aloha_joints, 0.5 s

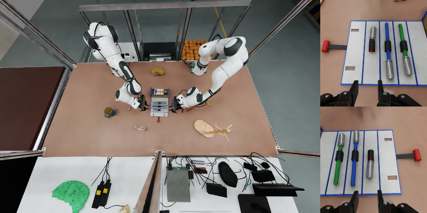R joints 43 28 -12 -114 68 145 -110, 528 -117 88, 3 57 -82, 100 -5 0, 34. L joints 23 49 -54 -114 13 157 65, 546 126 89, -3 -57 -82, -100 5 0, 34. Camera 859 38 1039, -33 -2 -94, 0 100 -2
[0.399, 0.854, -0.948, -1.996, 0.224, 2.745, 1.128, 0.38, 0.745, 0.489, -0.201, -1.992, 1.182, 2.523, -1.915, 0.38]

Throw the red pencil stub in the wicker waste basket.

[0.399, 0.854, -0.948, -1.996, 0.224, 2.745, 1.128, 0.39, 0.744, 0.641, -0.121, -1.856, 1.217, 2.591, -1.898, 0.38]
